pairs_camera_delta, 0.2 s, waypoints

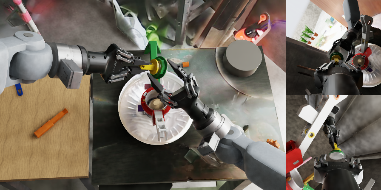R 41 -66 880, -67 -71 -23, 65 -42 -63, 72. L 12 -71 858, 83 1 55, -30 85 43, 14. Camera 959, 0 -44 -90

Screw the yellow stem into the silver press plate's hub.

R: position x=-1 y=-1 z=+0 rotation rx=+0.1 ry=+0.0 rz=+0.1 grip=-4 | L: position x=+0 y=+1 z=+0 rotation rx=+0.1 ry=+0.1 rz=-0.2 grip=-14
